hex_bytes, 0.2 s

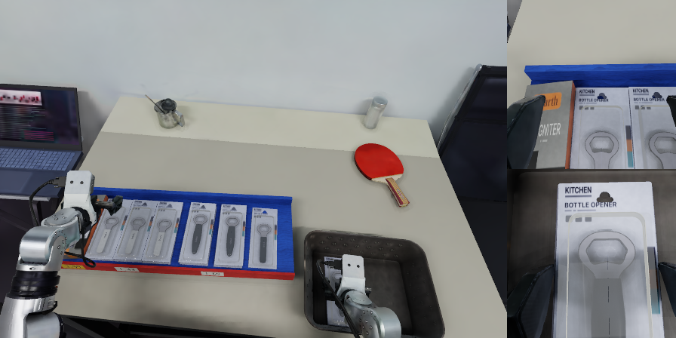R 235 757 251, 7 80 60, 99 -1 -11, 68. L -341 604 392, -1 58 81, 100 7 -4, 79. Camera 774, 2 78 63, 100 -3 0

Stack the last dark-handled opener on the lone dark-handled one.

86580978A7EF7FA7F8378800800800800800800000
